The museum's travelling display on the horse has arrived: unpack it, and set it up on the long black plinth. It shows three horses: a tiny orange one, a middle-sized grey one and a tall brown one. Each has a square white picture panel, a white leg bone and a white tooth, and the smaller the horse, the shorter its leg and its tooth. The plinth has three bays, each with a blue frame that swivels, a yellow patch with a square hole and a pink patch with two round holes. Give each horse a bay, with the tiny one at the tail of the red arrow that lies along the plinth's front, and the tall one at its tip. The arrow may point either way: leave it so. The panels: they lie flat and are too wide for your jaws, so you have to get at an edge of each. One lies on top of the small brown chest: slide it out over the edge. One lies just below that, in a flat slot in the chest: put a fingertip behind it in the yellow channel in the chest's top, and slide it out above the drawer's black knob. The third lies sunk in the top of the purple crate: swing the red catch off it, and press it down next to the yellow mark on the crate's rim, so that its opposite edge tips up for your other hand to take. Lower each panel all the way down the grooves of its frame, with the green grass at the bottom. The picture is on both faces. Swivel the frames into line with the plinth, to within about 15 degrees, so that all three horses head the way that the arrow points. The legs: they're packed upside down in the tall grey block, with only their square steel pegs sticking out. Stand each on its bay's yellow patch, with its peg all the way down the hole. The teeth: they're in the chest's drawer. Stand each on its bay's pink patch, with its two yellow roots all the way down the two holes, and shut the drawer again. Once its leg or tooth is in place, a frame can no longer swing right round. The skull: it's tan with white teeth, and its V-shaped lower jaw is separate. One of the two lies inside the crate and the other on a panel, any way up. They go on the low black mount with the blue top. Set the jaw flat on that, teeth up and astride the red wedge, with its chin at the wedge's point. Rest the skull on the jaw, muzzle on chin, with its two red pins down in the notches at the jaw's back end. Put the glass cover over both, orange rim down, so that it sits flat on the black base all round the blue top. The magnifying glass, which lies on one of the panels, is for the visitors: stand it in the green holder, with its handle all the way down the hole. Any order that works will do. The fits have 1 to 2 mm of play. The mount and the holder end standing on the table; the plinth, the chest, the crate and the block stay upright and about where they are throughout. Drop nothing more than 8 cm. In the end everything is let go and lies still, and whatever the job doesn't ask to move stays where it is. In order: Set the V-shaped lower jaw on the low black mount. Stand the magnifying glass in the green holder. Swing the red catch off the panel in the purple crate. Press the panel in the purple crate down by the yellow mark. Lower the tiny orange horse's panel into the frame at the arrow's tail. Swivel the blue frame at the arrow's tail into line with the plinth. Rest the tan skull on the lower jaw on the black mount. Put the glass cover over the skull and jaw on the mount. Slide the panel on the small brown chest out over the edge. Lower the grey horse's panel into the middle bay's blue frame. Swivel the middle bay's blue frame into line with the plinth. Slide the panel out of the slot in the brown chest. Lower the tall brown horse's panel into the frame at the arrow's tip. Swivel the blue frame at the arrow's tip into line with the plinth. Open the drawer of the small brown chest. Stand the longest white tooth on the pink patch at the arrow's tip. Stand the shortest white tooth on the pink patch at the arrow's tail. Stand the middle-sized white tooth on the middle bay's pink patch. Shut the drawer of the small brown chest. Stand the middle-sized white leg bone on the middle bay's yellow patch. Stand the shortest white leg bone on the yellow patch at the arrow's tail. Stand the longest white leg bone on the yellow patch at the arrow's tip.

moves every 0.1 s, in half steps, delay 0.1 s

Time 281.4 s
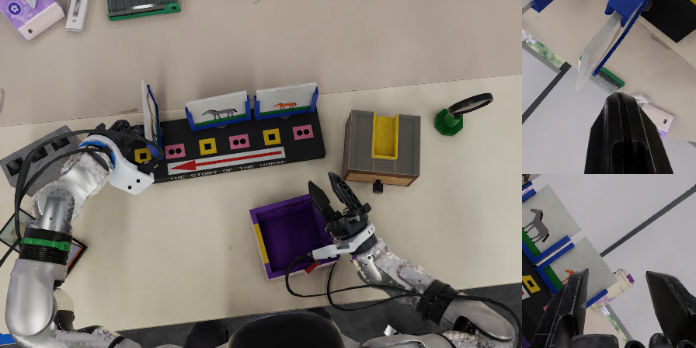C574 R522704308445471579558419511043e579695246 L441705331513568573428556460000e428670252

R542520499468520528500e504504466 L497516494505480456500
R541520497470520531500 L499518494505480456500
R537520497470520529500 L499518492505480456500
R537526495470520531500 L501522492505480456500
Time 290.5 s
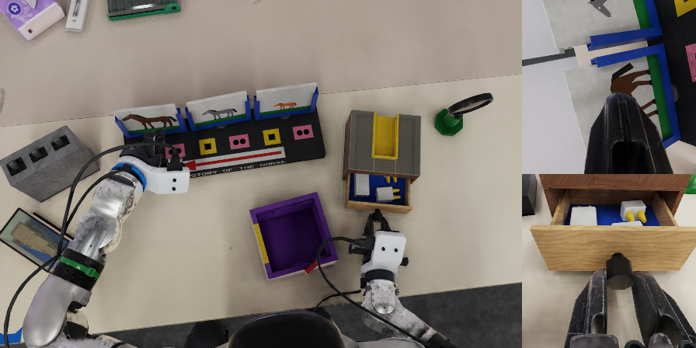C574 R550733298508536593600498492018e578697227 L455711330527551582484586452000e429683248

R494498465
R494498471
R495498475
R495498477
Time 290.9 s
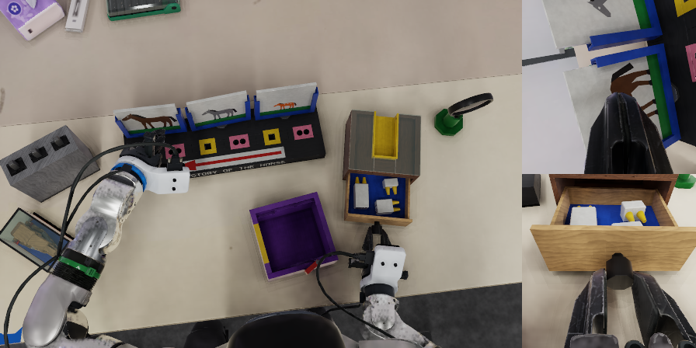C574 R549733293508536593600497492018e578696223 L455711330527551582484586452000e429683248

R495498477
R495498477
R495498479
R496498485
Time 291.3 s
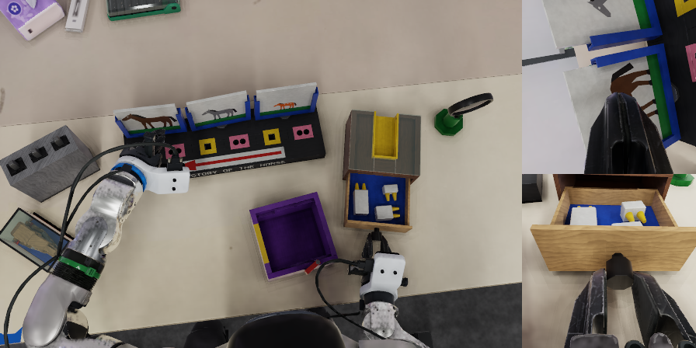C574 R549733290508535593600497492018e578695221 L455711330527551582484586452000e429683248

R495498491
R495498493
R495498493
R497498494
R497498494
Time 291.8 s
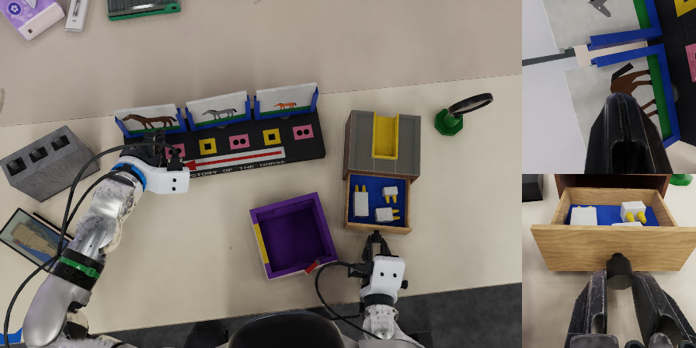C574 R549733289508535593600497492018e577695221 L455711330527551582484586452000e429683248

R497498496
R496498498
hold
hold
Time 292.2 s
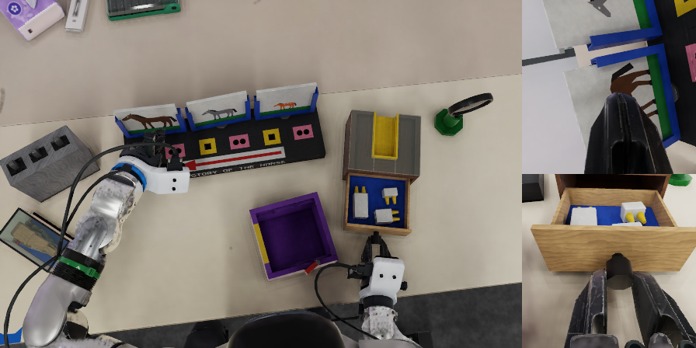C574 R549733289508535593600497492018e577695220 L455711330527551582484586452000e429683248

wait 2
R498500498500500502516
R498502498500500502516
R500504498498500500514
R502510496
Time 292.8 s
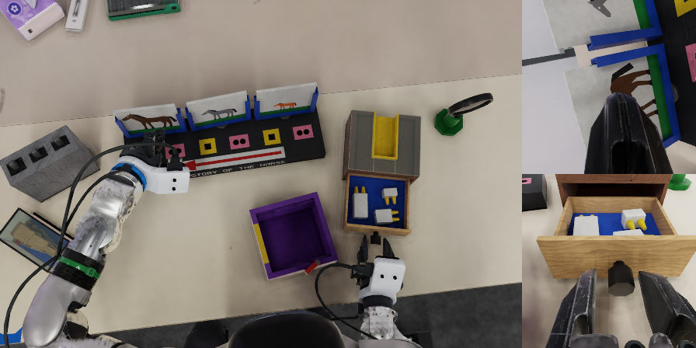C574 R548732289508533594600499492032e577695220 L455711330527551582484586452000e429683248

R502510496
R502506498
R502504498
R503482494
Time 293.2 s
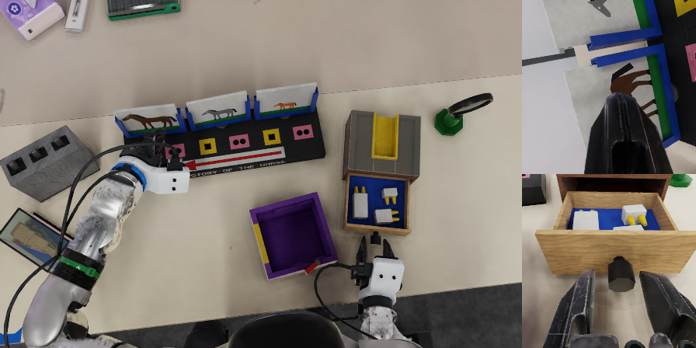C574 R548733289508534594600498492033e578695220 L455711330527551582484586452000e429683248

R501460492
R486436498504488497500
R473426507507476493500
R467436522505466489523
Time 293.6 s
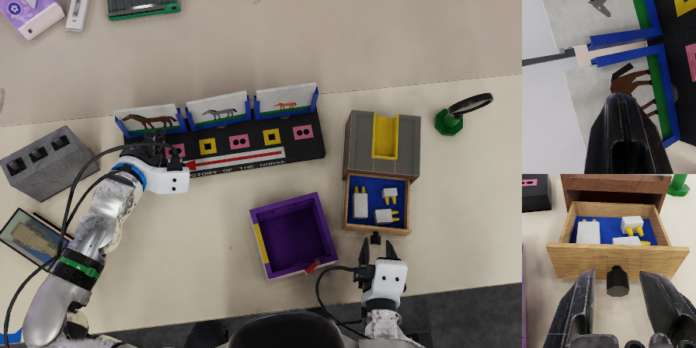C574 R548726287505535594600495497033e580690221 L455711330527551582484586452000e429683248

R465450536504464486523
R468470544498464484513
R470484545494466481500
R474496543488466480500
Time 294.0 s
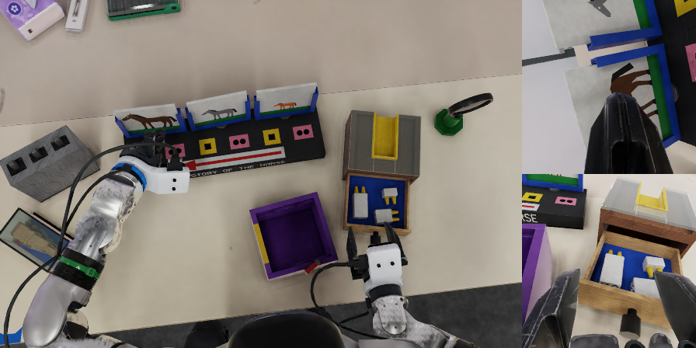C574 R542719293487535593597486519055e585682230 L455711330527551582484586452000e429683248

R479500542487468478500
R483502538483468478500
R486504534483470476500
R490504531481470475500
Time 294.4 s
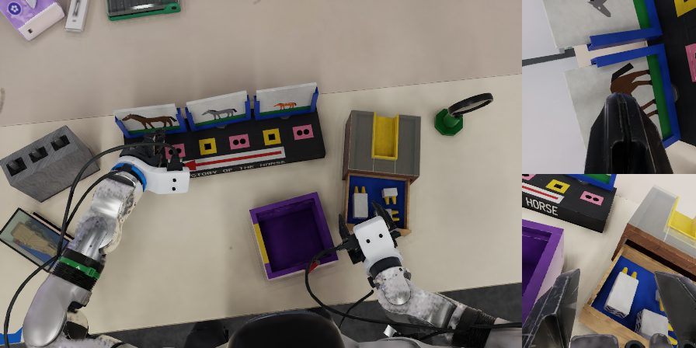C574 R538719299473545585588476541055e586677240 L455711330527551582484586452000e429683248

R493504527481470475500
R497504522479470477500
R500502518479470477500
R502500512479470477500
